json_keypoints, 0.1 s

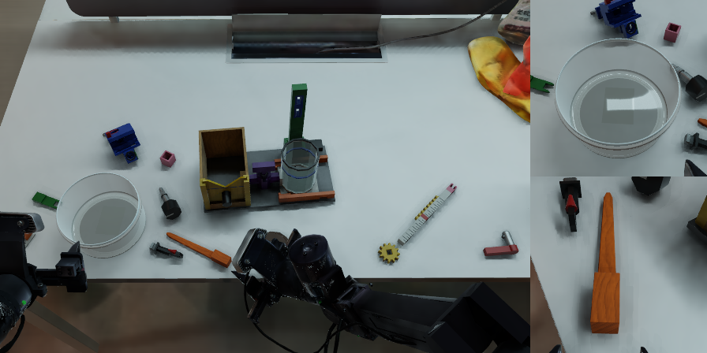R 291 57 38, 35 79 -51, 91 -41 0, 35. L 240 337 204, 82 5 -57, 6 -100 0, 87. Camera -4 -5 852, 51 4 -86, 6 -100 0
{"right": {"points": [249.6, -38.0, 99.1, 266.4, 67.7, 38.4, 316.5, 45.5, 38.2]}, "left": {"points": [141.5, 331.6, 272.6, 243.1, 283.7, 204.2, 237.1, 391.0, 204.6]}}

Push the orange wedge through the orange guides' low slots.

{"right": {"points": [257.7, -21.6, 90.6, 274.7, 84.4, 30.4, 325.1, 62.0, 30.4]}, "left": {"points": [141.6, 331.7, 272.4, 243.1, 283.7, 204.0, 237.1, 391.1, 204.3]}}
